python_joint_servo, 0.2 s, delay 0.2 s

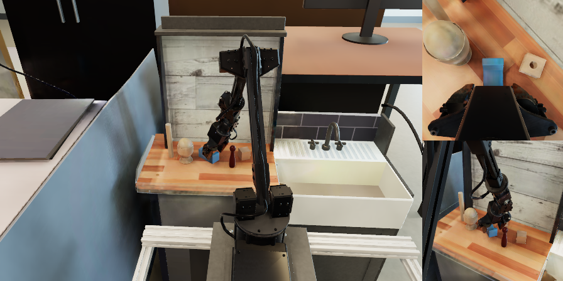R joints 12 35 16 43 25 -77, 370 119 36, 26 33 -91, 78 -62 0, 49. Camera -417 47 569, 84 8 -53, 9 -100 0
arm.servo_j([0.203, 0.618, 0.271, 0.756, 0.434, -1.341])
arm.gripper.move(0.049)

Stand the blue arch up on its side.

arm.servo_j([0.218, 0.679, 0.232, 0.768, 0.416, -1.354])
arm.gripper.move(0.009)
